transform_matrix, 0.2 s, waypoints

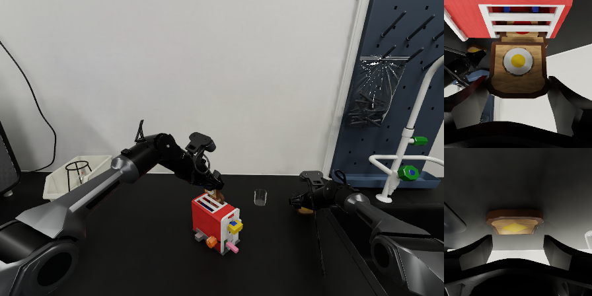R 655 -326 32, 71 8 -70, -8 100 3, 75. L 534 16 202, 55 -54 -64, 70 71 -1, 67. Camera -1 -16 531, 92 0 -39, 0 -100 0
right matrix: -0.701 -0.079 0.708 0.655 -0.035 0.996 0.076 -0.326 -0.712 0.028 -0.702 0.032; gripper: 0.075
left matrix: -0.457 0.700 0.549 0.534 0.441 0.715 -0.543 0.016 -0.772 -0.007 -0.635 0.202; gripper: 0.067

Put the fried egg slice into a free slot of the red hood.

right matrix: -0.642 -0.063 0.764 0.664 -0.039 0.998 0.050 -0.330 -0.766 0.003 -0.643 0.060
left matrix: -0.462 0.699 0.546 0.535 0.456 0.715 -0.529 0.019 -0.761 0.005 -0.649 0.193; gripper: 0.027
